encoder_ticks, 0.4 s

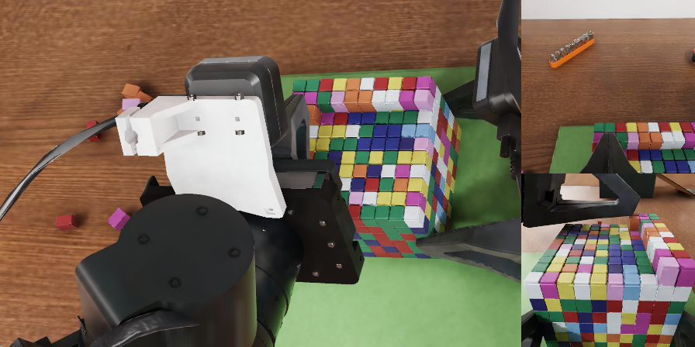R joints 15 135 48 58 -74 -28, 326 10 28, -2 99 -14, 100 2 0, 81. L joints -44 103 21 57 -42 -16, 335 83 84, 95 1 -32, 1 -100 0, 0. Camera 25 -203 698, 37 41 -83, 18 -91 -37
2223,3582,2592,2707,1205,1725,81,1543,3215,2292,2695,1572,1860,0

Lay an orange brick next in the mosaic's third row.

2223,3582,2592,2707,1205,1725,78,1550,3225,2305,2695,1578,1864,0
